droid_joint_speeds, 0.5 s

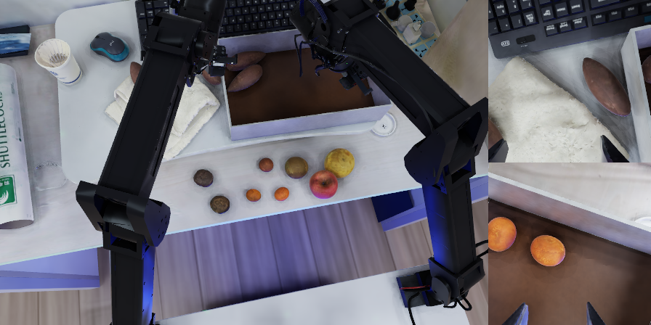R joints 22 132 129 -83 31 94, 462 -209 135, 20 -46 -86, -95 -31 -5, 38. L joints -25 129 134 -68 -20 -10, 508 122 176, 48 11 -87, -14 -97 -20, 62. Camera 73 93 821, 31 -6 -95, -18 -98 1

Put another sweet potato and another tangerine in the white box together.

[0.63, -0.46, -0.51, -0.03, -0.12, 0.32, 0.36, 0.33, -0.15, -0.34, 0.12, 0.08, -0.61, 0.28]
